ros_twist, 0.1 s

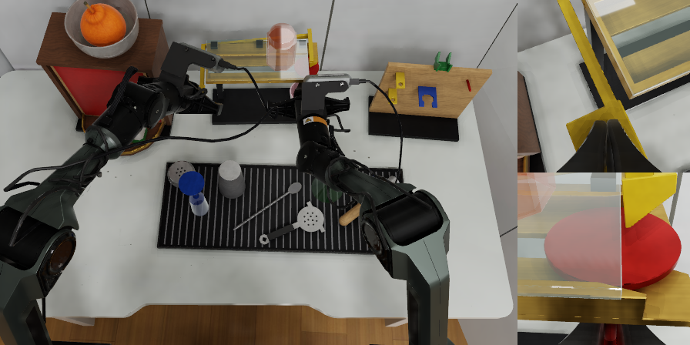R 561 -133 155, 94 5 -33, 5 -100 0, 7. L 508 90 206, 59 -25 -77, -39 -92 0, 0. Camera -2 -38 1001, 39 0 -92, 0 -100 0

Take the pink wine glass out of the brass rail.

right_twist: {linear: {x: 0.003, y: -0.109, z: 0.000}, angular: {x: 0.00, y: 0.00, z: 0.00}}
right_gripper: {position: 0.000}
left_twist: {linear: {x: 0.000, y: 0.000, z: 0.000}, angular: {x: 0.00, y: 0.00, z: 0.00}}
left_gripper: {position: 0.000}
